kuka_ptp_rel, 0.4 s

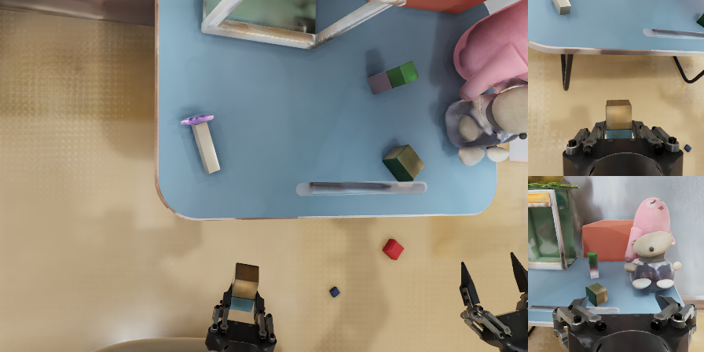R joints -91 80 63 117 13 -16 -40, 414 -341 118, 92 25 -29, 26 -97 -1, 97. L joints 48 -57 42 -118 -78 6 -66, 315 -21 -34, 55 -25 -80, -3 -96 28, 36. Camera 402 280 716, 11 -38 -92, 14 -91 39

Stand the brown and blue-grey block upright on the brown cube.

L: PTP_REL {A1 -2.58, A2 -3.11, A3 4.75, A4 1.63, A5 13.37, A6 0.87, A7 6.16}
L: GRIP(23.1)
